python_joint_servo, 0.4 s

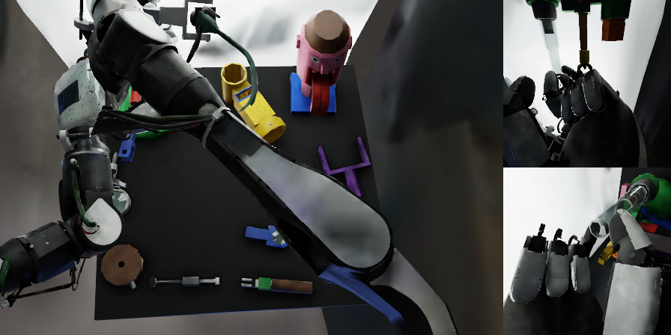R joints 6 -133 132 -40 -39 -57, 617 110 239, 0 1 -100, -90 -44 0, 20, tips 42 89 60, 44 43 66, 24 70 -1, 38 69 -17, 50 68 -32. L joints 28 -60 53 118 69 -110, 548 123 227, 60 -78 -18, 80 56 24, 43, tips 22 -101 77, 22 -31 79, 20 -72 15, 37 -71 4, 53 -69 -8. Camera 150 -3 854, 37 -2 -93, -3 -100 0
right.servo_j([0.107, -2.316, 2.297, -0.690, -0.689, -0.991])
right.gripper.move(0.020)
right.move_thumb(0.042, 0.089, 0.060)
right.move_index(0.044, 0.043, 0.066)
right.move_middle(0.024, 0.070, -0.001)
right.move_ring(0.038, 0.069, -0.017)
right.move_little(0.050, 0.068, -0.032)
left.servo_j([0.480, -1.041, 0.929, 2.059, 1.207, -1.928])
left.gripper.move(0.043)
left.move_thumb(0.022, -0.101, 0.077)
left.move_index(0.022, -0.031, 0.079)
left.move_middle(0.020, -0.072, 0.015)
left.move_ring(0.037, -0.071, 0.004)
left.move_little(0.053, -0.069, -0.008)

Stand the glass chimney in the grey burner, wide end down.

right.servo_j([0.101, -2.316, 2.299, -0.691, -0.686, -0.990])
right.gripper.move(0.000)
left.servo_j([0.481, -1.049, 0.929, 2.059, 1.214, -1.925])
left.gripper.move(0.049)
left.move_index(0.022, -0.032, 0.079)
